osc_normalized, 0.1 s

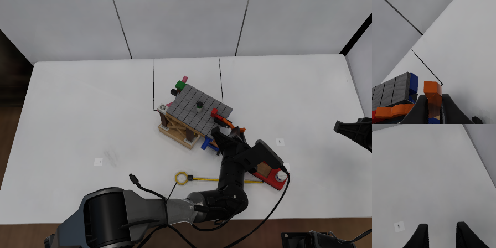R 239 -379 319, 66 -22 -72, -31 -95 1, 21. L 293 -130 176, 88 -24 -41, -46 -65 -61, 9. Camera 1 4 861, 43 1 -90, -3 -100 -2

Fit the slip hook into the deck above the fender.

[0.000, 0.000, 0.000, 0.000, 0.000, 0.000, 0.57, 0.000, -0.002, 0.009, -0.049, 0.030, 0.001, 1.00]
